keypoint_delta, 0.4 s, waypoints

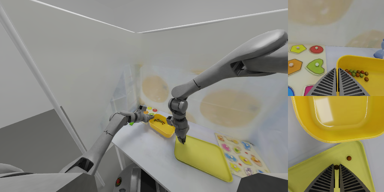R 284 564 367, 31 95 0, 71 -23 66, 10. L 88 539 604, 66 49 57, 71 -17 -68, 4. Base. Camera 592, 0 46 89, 100 0 0

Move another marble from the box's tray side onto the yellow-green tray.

R500504499503499505497501499 L499499499496502503503501497 B500500500
